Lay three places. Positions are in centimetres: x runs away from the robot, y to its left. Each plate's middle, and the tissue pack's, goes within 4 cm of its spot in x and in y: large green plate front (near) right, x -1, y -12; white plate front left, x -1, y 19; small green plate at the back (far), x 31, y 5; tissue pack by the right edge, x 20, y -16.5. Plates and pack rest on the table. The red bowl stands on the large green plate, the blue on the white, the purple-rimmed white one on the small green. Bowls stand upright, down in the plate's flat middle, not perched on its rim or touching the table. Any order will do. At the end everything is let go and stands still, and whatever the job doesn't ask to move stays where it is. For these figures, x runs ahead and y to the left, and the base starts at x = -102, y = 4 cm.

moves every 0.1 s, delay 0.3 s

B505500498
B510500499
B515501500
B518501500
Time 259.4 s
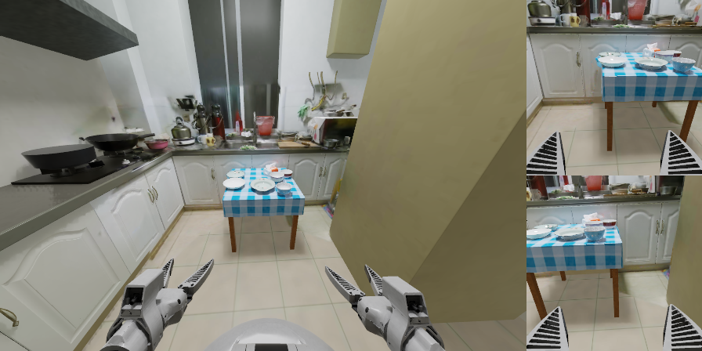C524 R567616327497536593600501504119e554565166 L444611331502533594600497499119e438562166 E500524

B520501500
B521501500
B521501500
B522502501
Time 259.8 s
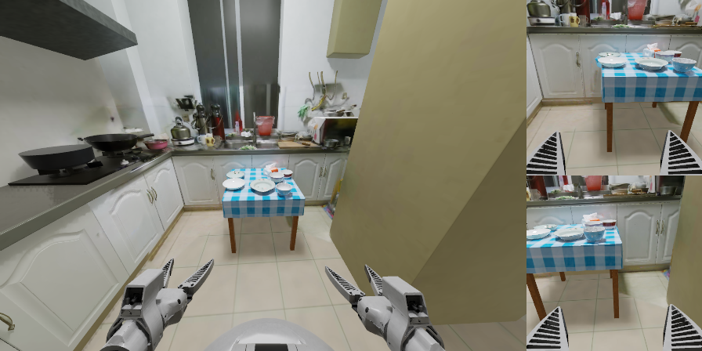C524 R570617329496536593600501504119e558566167 L447613332502533594600497499119e442564167 E500524

B522502501
B522502501
B521502501
B521502500
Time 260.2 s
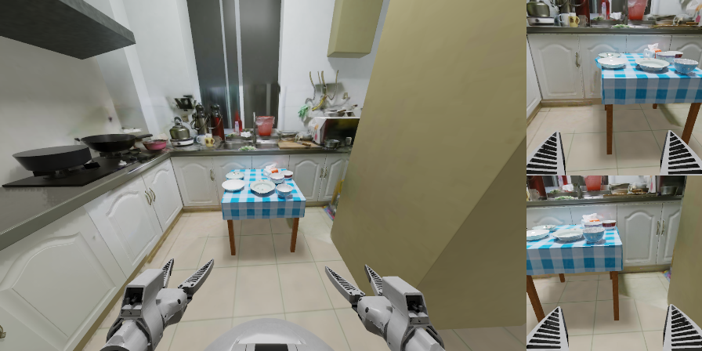C524 R568616330496536593600501505119e557565168 L445611333501533595600497500119e441563167 E500524

B521502500
B521503501
B521503501
B522503501
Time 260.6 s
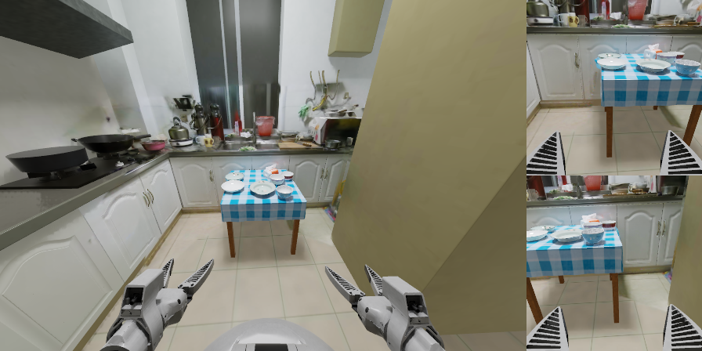C524 R567617327496536593600501504119e555566165 L444612330501533595600497500119e439563165 E500524

B522503500
B522503500
B522503501
B521503501
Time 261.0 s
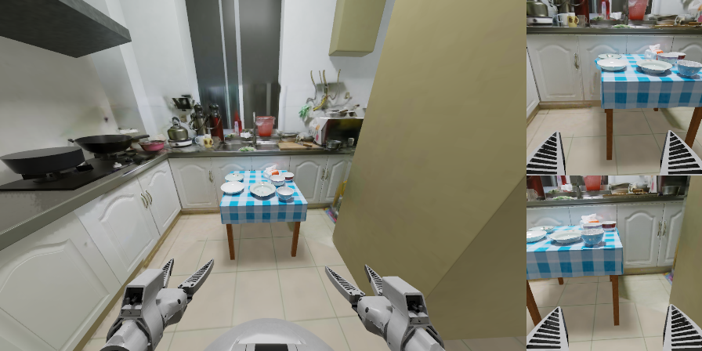C524 R565616331496536593600501504119e553565169 L441611334502533594600497499119e437563169 E500524

B521503501
B521502501
B521502501
B521502501
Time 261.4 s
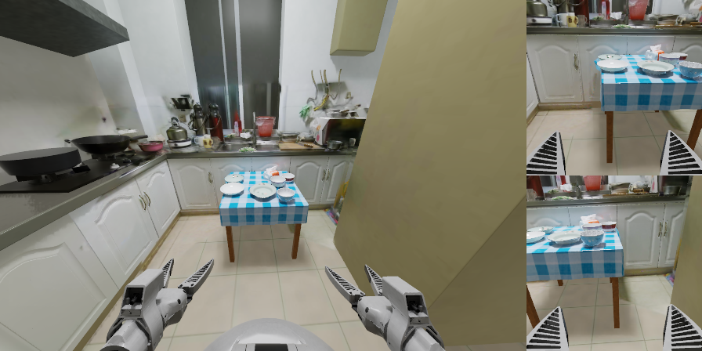C524 R566617329496536593600501505119e555566167 L443612331501533595600497500119e439563166 E500524

B521503501
B522503501
B522503501
B522503501
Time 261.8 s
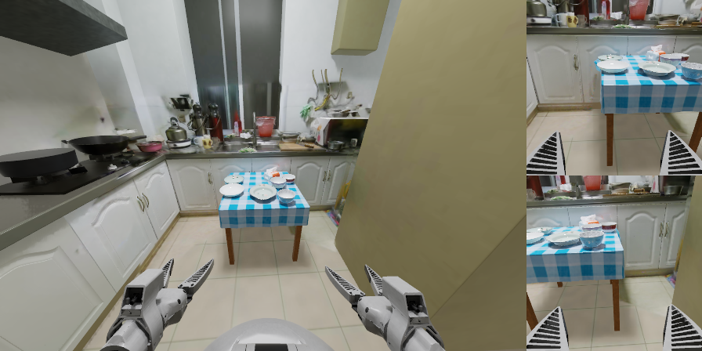C524 R567618330496536593600501504119e555567169 L444613334502533594600497499119e439564169 E500524

B522503501
B521503501
B521503501
B521503501
